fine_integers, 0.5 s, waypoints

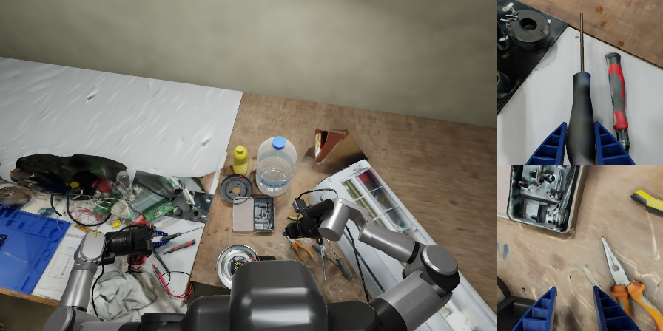R 322 -139 103, 11 39 -91, 17 -91 -37, 32. L 335 354 52, 25 -69 -68, -94 -33 -1, 23. Camera 50 13 1150, 49 -1 -87, -3 -100 -1
32207,-13855,10288,-27364,-2011,-1988,3179,33518,35426,5182,20587,-14622,9036,2316

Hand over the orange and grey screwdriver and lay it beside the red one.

31717,-17774,8620,-26717,-5731,-3161,3238,33596,36187,2585,20584,-14471,9071,0
